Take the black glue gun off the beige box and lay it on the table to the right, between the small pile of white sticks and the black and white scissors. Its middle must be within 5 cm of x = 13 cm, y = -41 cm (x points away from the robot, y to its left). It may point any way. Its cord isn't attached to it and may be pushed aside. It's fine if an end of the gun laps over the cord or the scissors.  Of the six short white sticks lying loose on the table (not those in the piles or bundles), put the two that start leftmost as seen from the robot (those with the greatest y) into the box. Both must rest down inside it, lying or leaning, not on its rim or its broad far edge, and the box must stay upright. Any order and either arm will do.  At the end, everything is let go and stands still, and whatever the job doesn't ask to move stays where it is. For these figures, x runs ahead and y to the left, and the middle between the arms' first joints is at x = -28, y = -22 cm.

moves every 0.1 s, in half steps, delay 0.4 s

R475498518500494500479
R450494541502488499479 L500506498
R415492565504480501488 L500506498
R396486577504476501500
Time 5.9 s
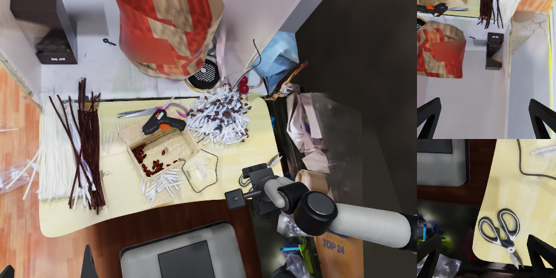C568 R572663266499600498473502596089e639576232 L470596239482563576403502476089e456611141

R389488581504474501500e414522571
R385490578504474501500e410518564
R385490580504474501500
R385492578502474500500
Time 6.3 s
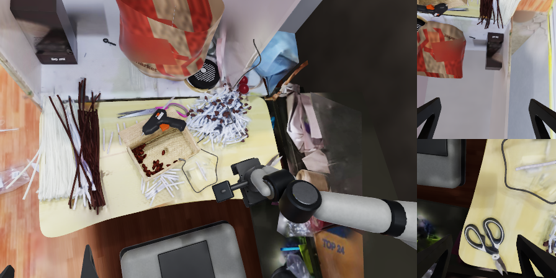C568 R562664274500600497464503593067e632580240 L470596239482563576403502476089e456611141

R386496576502474500500
R386498575501474502500
R385500570501474502500
R385502570502476500500
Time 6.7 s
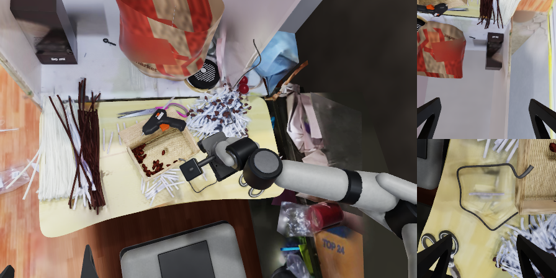C568 R541663289501600498448502586067e615585252 L470596239482563576403502476089e456611141

R392508561500476500500
R395508556500476502500
R420506540500482500500
R441506520498488500500e395482482
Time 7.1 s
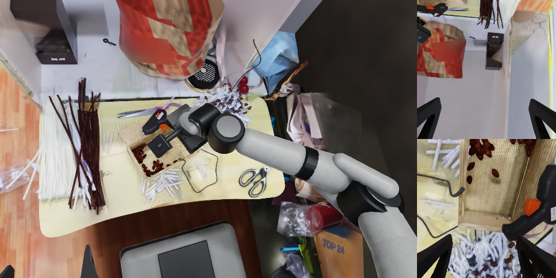C568 R520663306500600500434500575067e594590258 L470596239482563576403502476089e456611141

R466502504498494500500e441484487
R485496502
R495490505
R500494506
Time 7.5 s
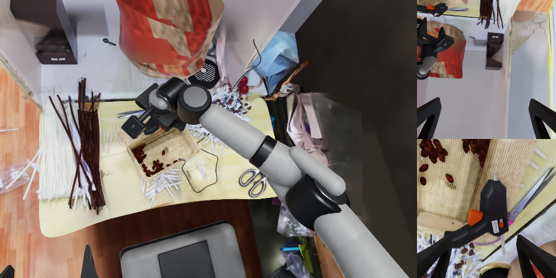C568 R504665317500600500424500565067e571592258 L470596239482563576403502476089e456611141

R500496506
R502496507
R502496507
R503496505
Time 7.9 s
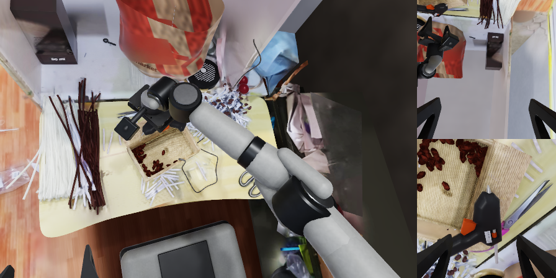C568 R500665317501600499422501563067e564591256 L470596239482563576403502476089e456611141

R501496504
R501496504
R500496506
R501496504
R503496505
R505498505
R501498504
R501522504
R497544503
R498560500
R494560492
R491548494
R493542494
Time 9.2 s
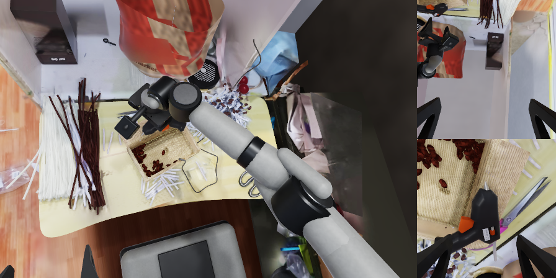C568 R501667318501600500423500564067e564592256 L470596239482563576403502476089e456611141

R495538495
R497538495
R499524496498500500460
R498512493498500501460
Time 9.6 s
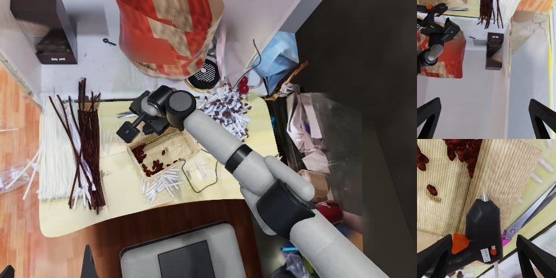C568 R500677318501600501423500564067e559596254 L470596239482563576403502476089e456611141

R495498497500500502460
R496496501500500500460
R499496504502500500460
R500498502502500500460
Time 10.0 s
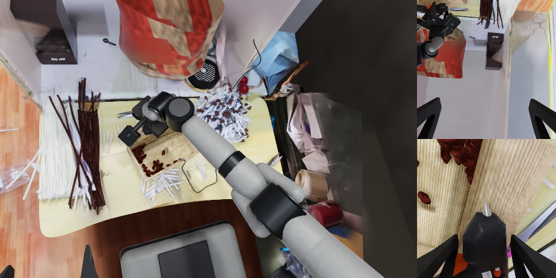C568 R501683318501600500424501565052e558601254 L470596239482563576403502476089e456611141

R496498499
R499494506
R499494506
R501496504
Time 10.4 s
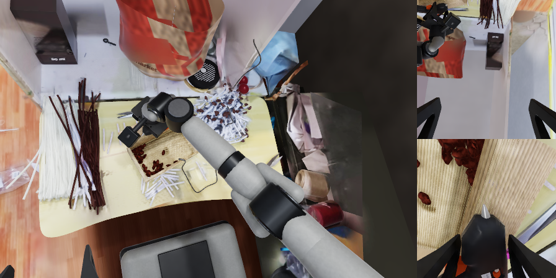C568 R500683317501600500423501563049e558601254 L470596239482563576403502476089e456611141

R501498502
R499496504
R500496506
R501496504
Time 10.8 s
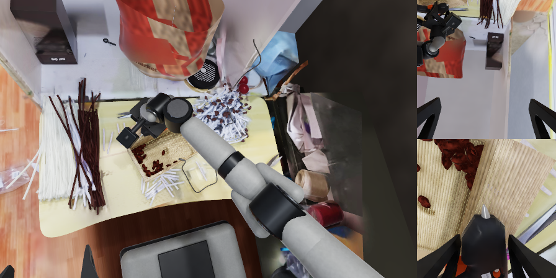C568 R500683317501600500422501563049e558601253 L470596239482563576403502476089e456611141

R503498505
R503498505
R501498504
hold
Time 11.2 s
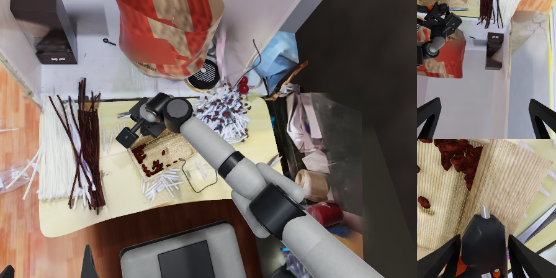C568 R499683317500600500422500563049e558601253 L470596239482563576403502476089e456611141

R503500503
hold
hold
hold
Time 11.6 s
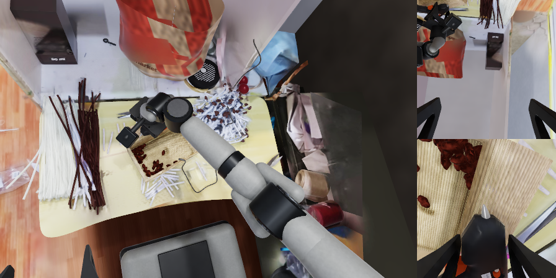C568 R499683317500600500423500563049e558601254 L470596239482563576403502476089e456611141

hold
R501468502
R504438501
R525424508504514499490
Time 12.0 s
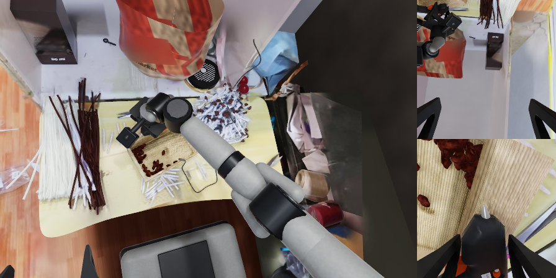C568 R499683317501600500422500563049e558600254 L470596239482563576403502476089e456611141

R547432512509528498490
R569462503509540498490e596470522
R582484500511546499490e596484520
R589500491509550498490
R586504487507550496490
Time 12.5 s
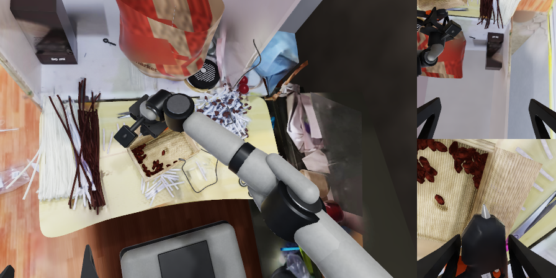C568 R500674314500600499426501567049e562591254 L470596239482563576403502476089e456611141

R580496487509548498490
R576494486509546498490
R579500483507546498490
R582502486507548498490
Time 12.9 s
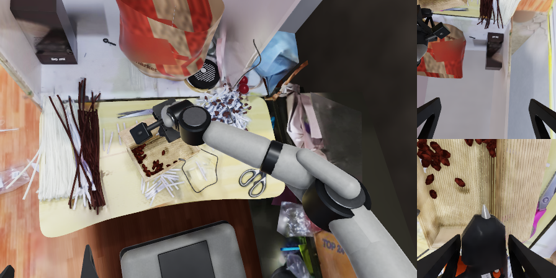C568 R515672312503600505452497588049e578587257 L470596239482563576403502476089e456611141

R579504481506548500490
R575506480506548500490
R577506480507548498490
R578508478507548498490
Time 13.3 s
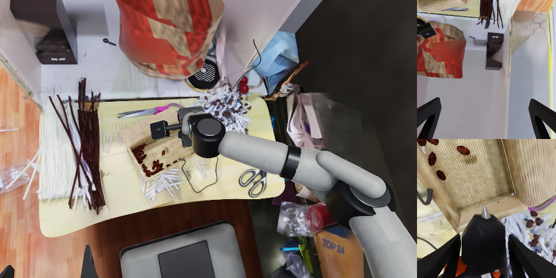C568 R530670309506599510484491598049e588586258 L470596239482563576403502476089e456611141

R579510474506548500490
R579514472504548499490
R574520475505548497490
R572520485507552498490
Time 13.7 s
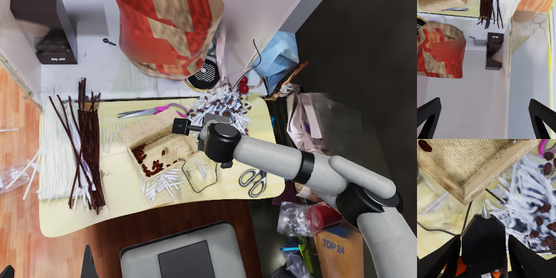C568 R545670306511599513518485597049e598592257 L470596239482563576403502476089e456611141

R549514492504538499490
R544546488506524493490e439328503
R526570480506516493490e421330509
R526552511515516498490e422366507
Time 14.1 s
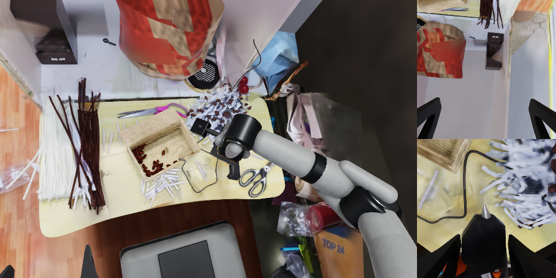C568 R556671302513598513545482588049e605598255 L470596239482563576403502476089e456611141

R547526559524518496490e444420502
R532502551517510496490
R489498512
R475500492
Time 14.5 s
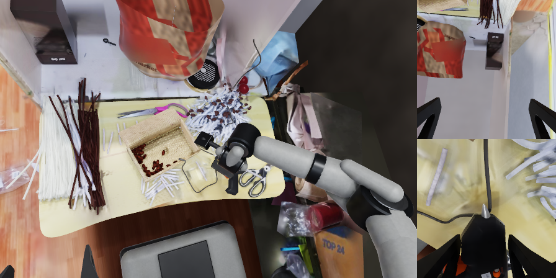C568 R560684292515599505553488584049e604591255 L470596239482563576403502476089e456611141

R488502497
R494502499
R494502499
R494500499
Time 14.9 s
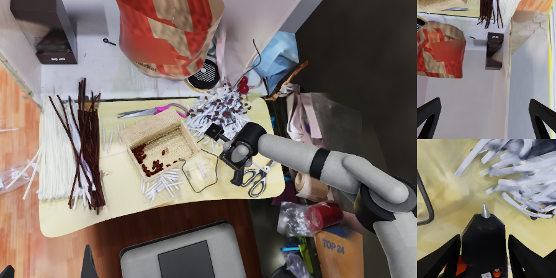C568 R567686300519597513558478578049e598582256 L470596239482563576403502476089e456611141

R494500499
R496502499
R496502501
R494502500
R494500500
R494500500
R496502499
R497518497503498505490
R496536493504498507490
R498538491502496507490
R508530494
R502520499e482496499
R497518503e475494502
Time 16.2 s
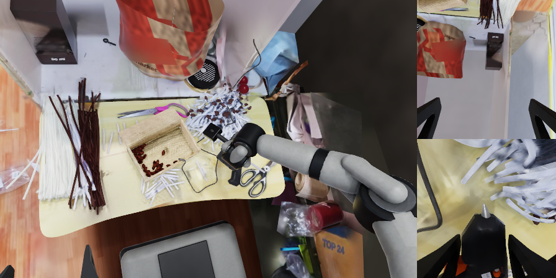C568 R565687300516598514559479578049e598583256 L470596239482563576403502476089e456611141

R493508504502500500514
R484498504501500502512
R492498500500500502511
R497500503
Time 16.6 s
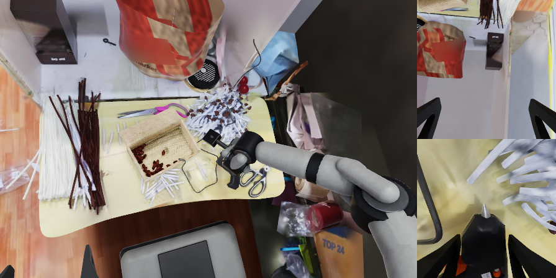C568 R567693298515598515558479579049e598585255 L470596239482563576403502476089e456611141

R498500501
hold
R496500501
R496500501
